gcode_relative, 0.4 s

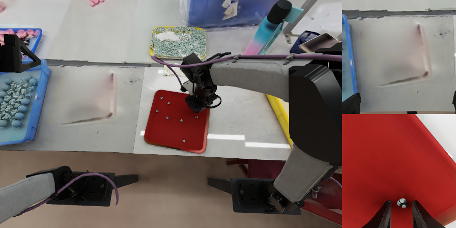R 298 -97 17, -1 0 -100, 59 -81 0, 21. L 273 361 315, 47 3 -88, 1 -100 -2, 90. Camera 54 -5 577, 36 3 -93, 3 -100 -1

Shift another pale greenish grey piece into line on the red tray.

T1 G91 G1 X4.5 Y22.2 Z33.4 A-0.3 B0.0 C1.9 S22.3
